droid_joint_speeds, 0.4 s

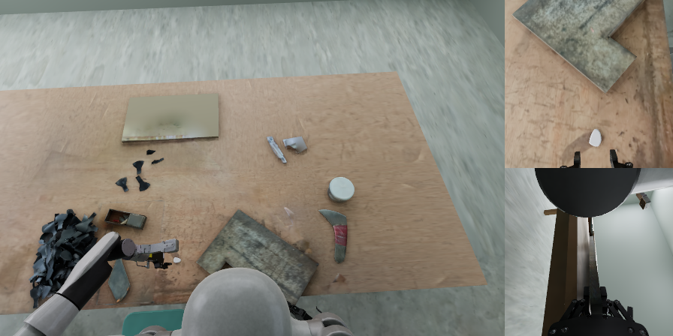R joints -65 40 -5 -96 -93 -20 -65, 86 -172 31, 63 78 -3, 12 -6 99, 15. L joints -113 87 137 -112 -25 17 -55, 294 298 68, 3 -37 -93, -100 -7 -1, 44. Camera 80 -37 1216, 46 -3 -89, -7 -100 0

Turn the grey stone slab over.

[0.00, 0.00, 0.00, 0.00, 0.00, 0.00, -0.01, 1.00, 0.00, 0.00, 0.00, 0.00, 0.00, 0.00, 0.00, 0.36]
